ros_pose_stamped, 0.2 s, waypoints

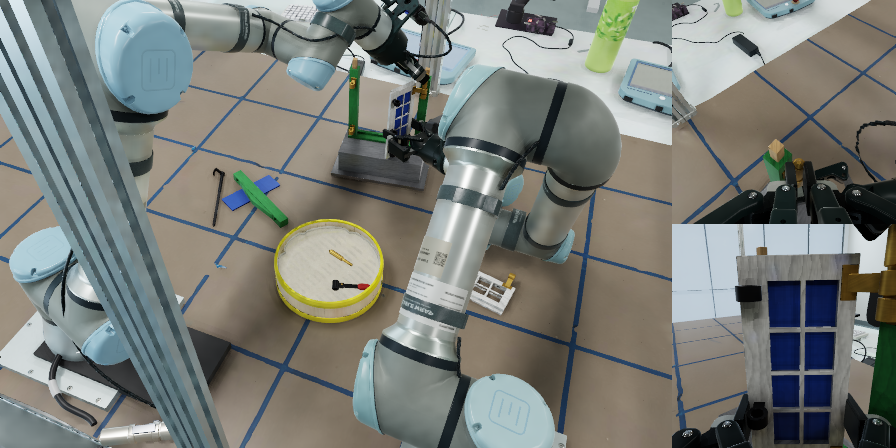R 639 -26 149, 51 85 -13, 86 -52 0, 70. L 660 -60 277, 51 -45 -73, -67 -74 -1, 9. Camera -367 -279 928, 63 26 -73, 37 -93 0
right_pose: {position: {x: 0.6393, y: -0.0259, z: 0.1490}, orientation: {x: -0.655, y: -0.369, z: -0.574, w: 0.323}}
right_gripper: {position: 0.0705}
left_pose: {position: {x: 0.6601, y: -0.0598, z: 0.2768}, orientation: {x: 0.868, y: -0.334, z: 0.344, w: 0.129}}
left_gripper: {position: 0.0091}

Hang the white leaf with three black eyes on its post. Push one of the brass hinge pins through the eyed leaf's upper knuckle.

right_pose: {position: {x: 0.6394, y: -0.0260, z: 0.1489}, orientation: {x: -0.656, y: -0.369, z: -0.574, w: 0.323}}
right_gripper: {position: 0.0300}
left_pose: {position: {x: 0.6610, y: -0.0603, z: 0.2728}, orientation: {x: 0.868, y: -0.334, z: 0.344, w: 0.129}}
left_gripper: {position: 0.0000}
